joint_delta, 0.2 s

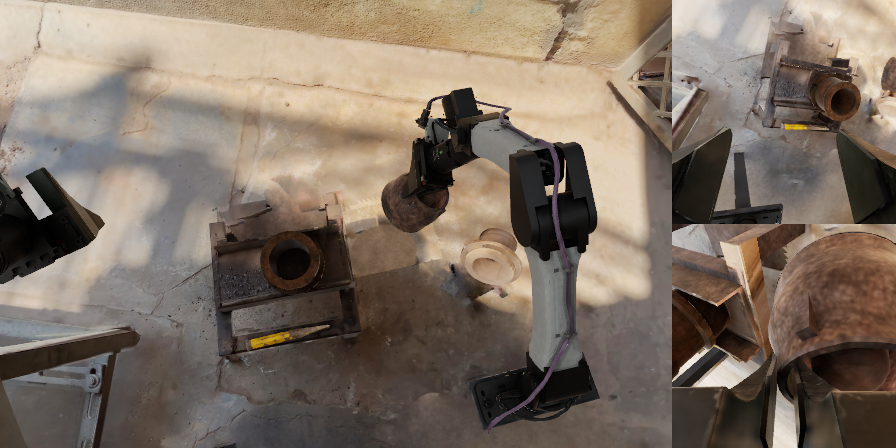R joints -2 144 94 -34 -34 11, 428 -223 279, 11 56 -82, -15 -81 -57, 12. L joints 9 93 107 -69 15 -7, 366 318 651, 59 -17 -79, 10 -96 28, 86. Camera 100 16 1328, 27 -7 -96, -24 -97 0

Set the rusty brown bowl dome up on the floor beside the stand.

R513535499548521520488 L517441530351412643501
